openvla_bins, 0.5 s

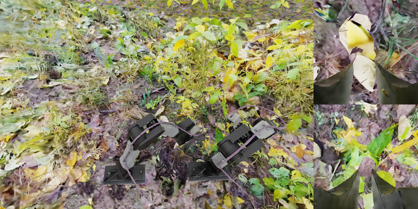R 413 174 955, -43 2 90, 72 -60 35, 17. L 154 234 1079, 38 36 85, 47 72 -51, 32. Camera 1361, -3 -53 -85

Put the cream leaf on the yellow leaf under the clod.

128 128 128 128 128 128 44 142 123 136 127 124 127 83
